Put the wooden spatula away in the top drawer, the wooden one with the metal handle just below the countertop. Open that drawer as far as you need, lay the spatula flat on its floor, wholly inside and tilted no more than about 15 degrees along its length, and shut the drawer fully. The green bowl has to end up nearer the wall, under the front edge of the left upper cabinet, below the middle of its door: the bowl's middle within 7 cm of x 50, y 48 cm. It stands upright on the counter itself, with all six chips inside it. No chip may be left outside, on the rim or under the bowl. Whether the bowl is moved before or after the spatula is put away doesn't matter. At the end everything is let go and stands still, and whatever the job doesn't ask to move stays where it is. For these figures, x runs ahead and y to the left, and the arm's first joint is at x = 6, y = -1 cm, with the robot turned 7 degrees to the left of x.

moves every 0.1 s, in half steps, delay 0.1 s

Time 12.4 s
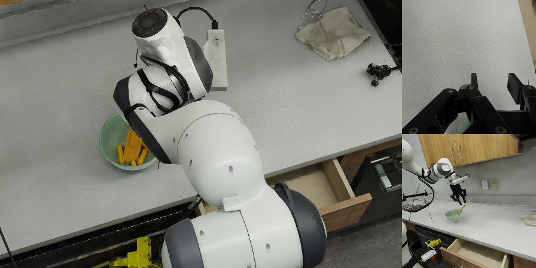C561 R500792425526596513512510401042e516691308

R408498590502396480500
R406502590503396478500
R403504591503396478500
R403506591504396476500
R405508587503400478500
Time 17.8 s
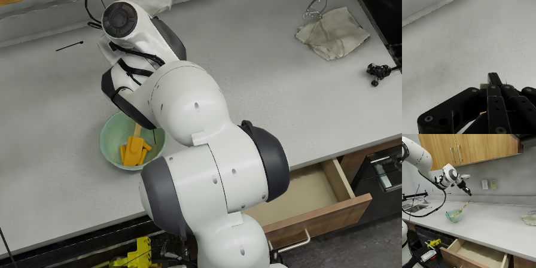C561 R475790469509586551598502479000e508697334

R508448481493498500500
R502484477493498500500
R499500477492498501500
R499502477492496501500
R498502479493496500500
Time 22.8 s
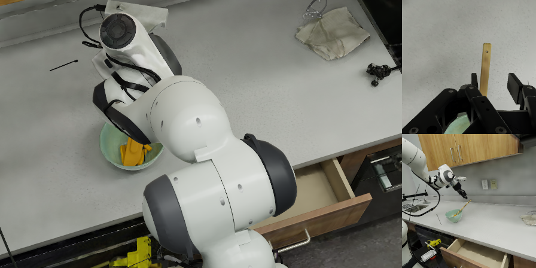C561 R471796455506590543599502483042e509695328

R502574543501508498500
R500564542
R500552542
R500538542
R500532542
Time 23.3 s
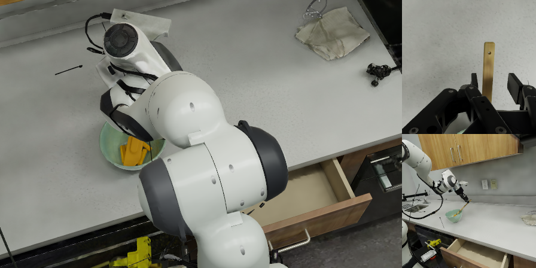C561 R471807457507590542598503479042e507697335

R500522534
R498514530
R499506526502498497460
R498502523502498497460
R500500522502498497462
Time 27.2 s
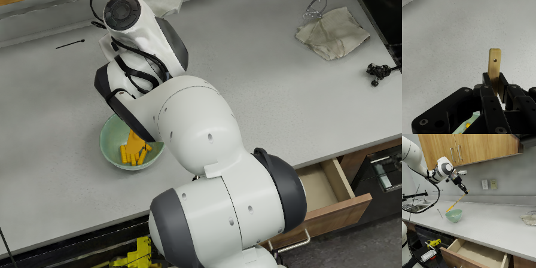C561 R480782453512590542595501470013e512693319

R567484428511536495490
R566486429511536495490
R567486428512536494490
R570488424512538494490
R566488429512536494490
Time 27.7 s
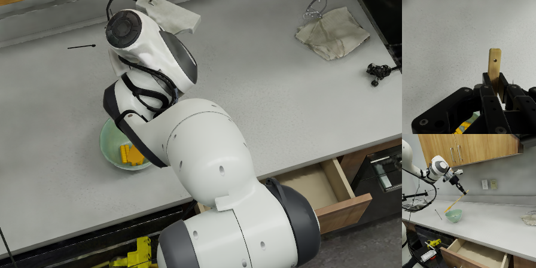C561 R491779441523588541587500450013e515692307

R569490429512536494490
R570492427512536494490
R567494432512534494490
R570496431513536492490
R571498430513538492490
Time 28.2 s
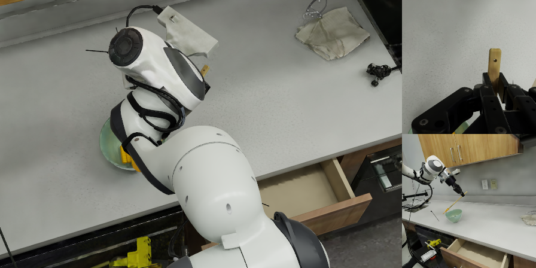C561 R502778428535586537573500432013e517692295

R567500435513536492490
R568502433513536492490
R570504431512536489490
R568504433512534489490
R568508433512534489490
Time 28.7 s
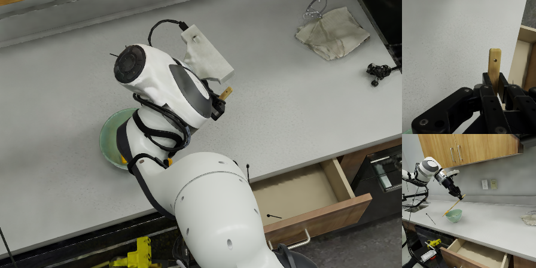C561 R514778415546584530556499417013e517694285

R571512433512534489490
R570516434512534489490
R571518433511534488490
R571520433511534488490
R570520434511534488490
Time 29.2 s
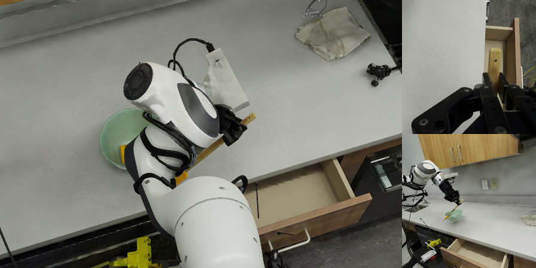C561 R525782402556581520536498407013e516697277

R569522436511534488490
R571524437511534488490
R571526437510534485490
R571530437510534485490
R569534439509534487490
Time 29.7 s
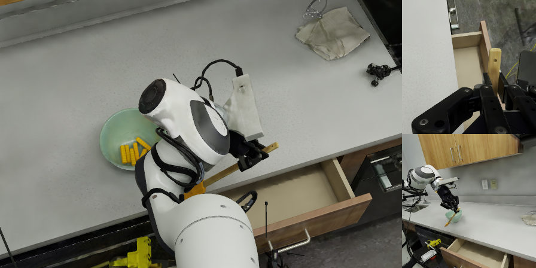C561 R537787388563577507513498401013e514699272

R567534442509532487490
R568536445507532486490
R569538446507534486490
R567538449506532487490
R566544454505532486490
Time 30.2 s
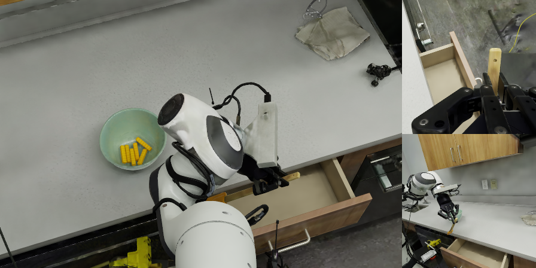C561 R548795376567574493491498400013e510700271

R567548456505534486490
R561550462504532488490e502476557
R560562473502534490490e509466589
R559572482501538491490
R552570492500534493490
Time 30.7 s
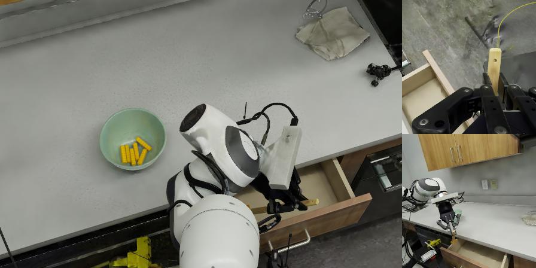C561 R558803365568570478469500405013e508698277

R546580515502534497490
R539586535504534498490
R534578543504528498490
R529584557504528501490
R524588568507530505490
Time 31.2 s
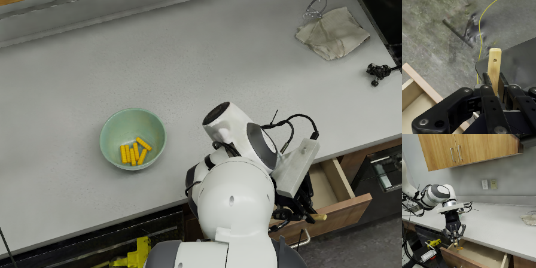C561 R564815364562570464449500414013e511692297

R520578563507524505490
R516582567510526507490
R510588570514528512490
R505576562512526511490
R504576561515526513490
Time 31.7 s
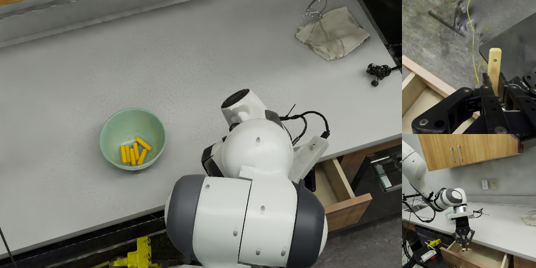C561 R566827373552575458437500423013e518692318

R501574559516526511490
R501570554518526513490
R504556544514520507490
R504550539513518506490
R502544536513516506490
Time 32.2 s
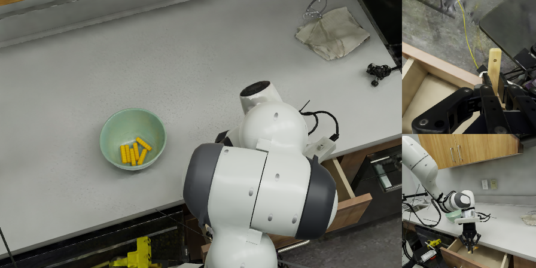C561 R565837380539582457427500432013e523695329

R502540533513514506490
R504536529512512504490
R503534527512512504490
R504532525510510502490
R504532525510510502490
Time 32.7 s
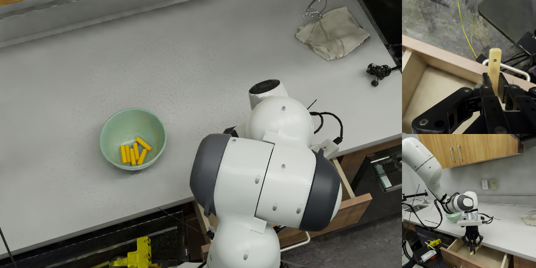C561 R564842384533585459422500437013e525697333

R504532525509510504490
R505528521508508503490
R506522516507506500490
R507518515506504499490
R505514513506504499490
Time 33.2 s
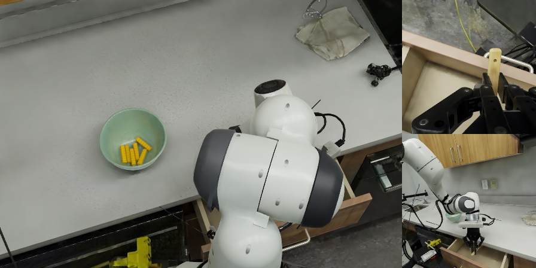C561 R564844386529587460420500440013e526697335

R506514512506504499490
R506514512
R506512509
R503510507
R502506504
